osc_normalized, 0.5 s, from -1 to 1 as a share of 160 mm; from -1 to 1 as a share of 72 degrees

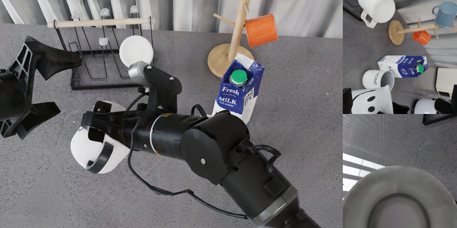R 370 90 237, 43 69 -59, 20 -70 -68, 87. L 392 158 312, 62 -58 -53, 25 -50 83, 98. Camera 112 -10 683, 53 1 -85, 3 -100 0

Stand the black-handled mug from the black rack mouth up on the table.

[0.328, 0.294, -0.643, -0.389, -0.232, 0.092, 0.07, 0.282, -0.028, -0.147, 0.217, -0.053, -0.053, -1.00]
